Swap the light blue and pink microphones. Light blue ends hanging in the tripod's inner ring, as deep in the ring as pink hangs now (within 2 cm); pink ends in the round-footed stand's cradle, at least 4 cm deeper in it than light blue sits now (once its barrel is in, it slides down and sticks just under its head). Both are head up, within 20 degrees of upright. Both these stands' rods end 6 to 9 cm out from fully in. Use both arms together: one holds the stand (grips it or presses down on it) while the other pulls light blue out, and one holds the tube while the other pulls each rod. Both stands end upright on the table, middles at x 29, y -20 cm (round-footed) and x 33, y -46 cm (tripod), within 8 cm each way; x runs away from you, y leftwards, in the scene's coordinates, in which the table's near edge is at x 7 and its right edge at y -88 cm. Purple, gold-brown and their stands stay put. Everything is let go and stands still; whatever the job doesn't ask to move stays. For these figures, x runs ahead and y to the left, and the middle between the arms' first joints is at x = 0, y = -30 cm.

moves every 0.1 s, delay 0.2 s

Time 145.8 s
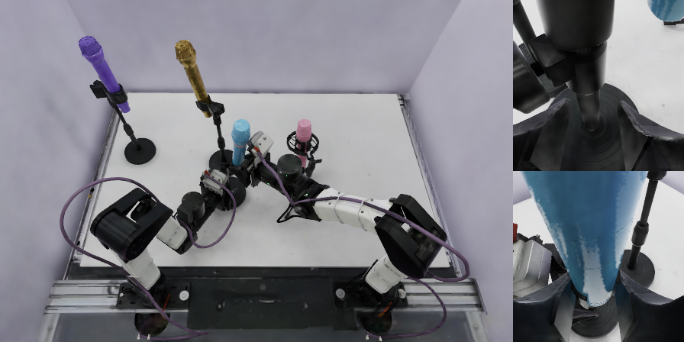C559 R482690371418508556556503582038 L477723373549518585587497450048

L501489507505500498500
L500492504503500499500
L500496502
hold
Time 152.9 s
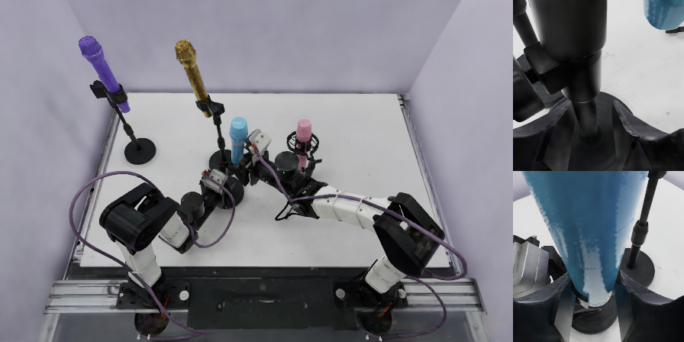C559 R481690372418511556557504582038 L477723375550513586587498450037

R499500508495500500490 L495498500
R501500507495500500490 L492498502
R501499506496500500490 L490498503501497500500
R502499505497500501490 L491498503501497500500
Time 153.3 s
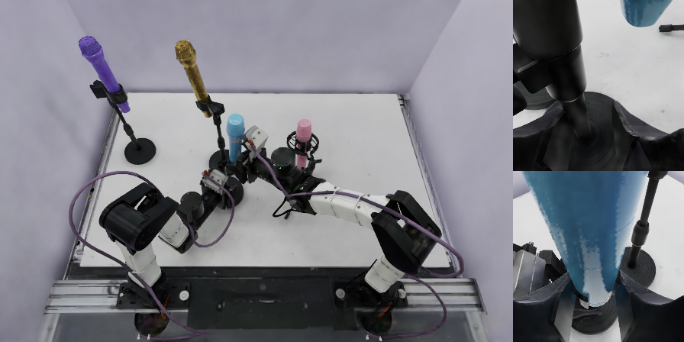C559 R480690373418514556557505582038 L477723374552514584585497448037

R503499504 L491498503501497500500
R503499504 L492497503501496500500
R503499504 L493497503501496500464
R502499503 L494497503501497500464
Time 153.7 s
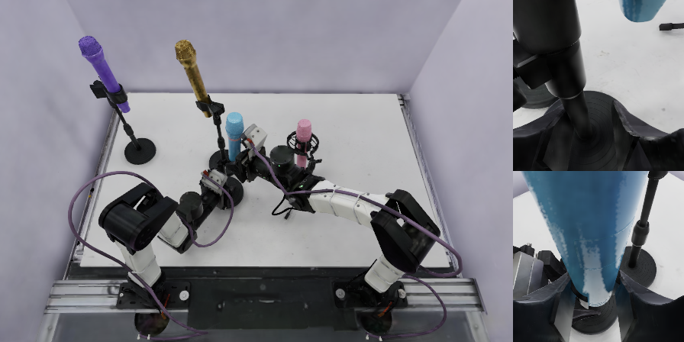C559 R480691374418515556557506582038 L477723374553514584585497447037

R502498502 L497498502501498500476
R502497502 L501498500501500500486
R502497502 L502498499501500500486
R502498502 L501498500501500500486
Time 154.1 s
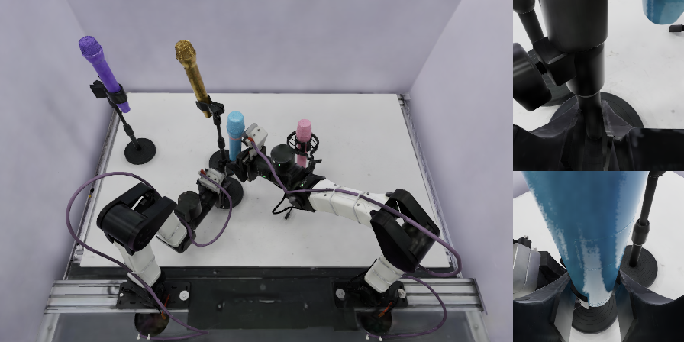C559 R480691374418516555556508582038 L475723375550514586587498450015

R501498502
R501498501
R500498501
R500497501
R500498501
R500498501
R500497501
R500498501
R500498501
R501497501
R501498501
R501498501
R500498501
hold
R500495502501501501490 L498512496496500502490
R500492502502501502490 L495525492491500505490
R500479503502501503490 L493535488487500508490
R500467503503501503490 L491545484483500510490
R500457504503501503490 L491545485483500510490
R500448503505501504490 L491544485484500509490
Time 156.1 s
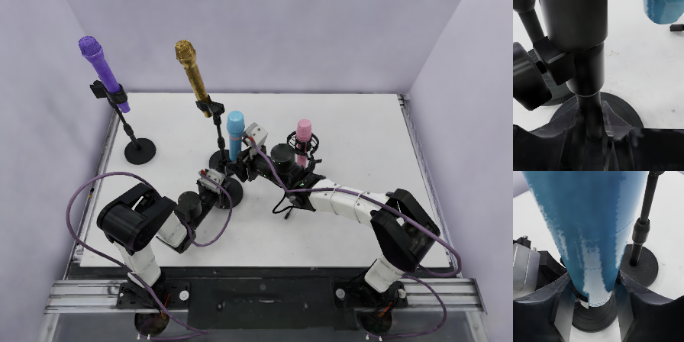C559 R480691374418517554556509582038 L474723375549514586587498451015

R501438503506501506490 L492544485484500509490
R501429503507501509490 L491544485484500509490
R501420503508501511490 L491545486484500509490
R500421502509501514490 L490545486484500510490
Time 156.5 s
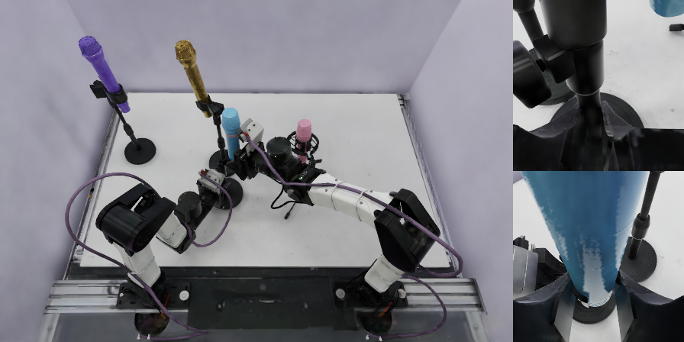C559 R481691374419526553556507582038 L475723375549514586587498450015

R499422502510501516490 L490545487484499510490
R497423502511501518490 L489544488484499510490
R497423502512501519490 L489543489485498510490
R497423502512501520490 L488543490485498510490
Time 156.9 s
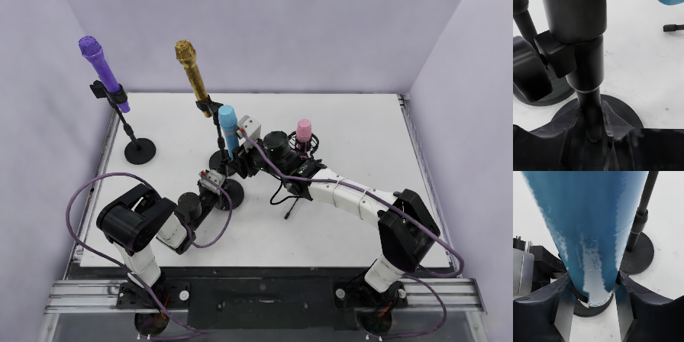C559 R481690374421533552557506582038 L476723374551513585586497449015

R497423502512501520490 L489543489485498510490
R497424502512501520490 L488543490484498510490
R496425502512501520490 L488543490484498510490
R494427503513500520490 L487543490484498511490
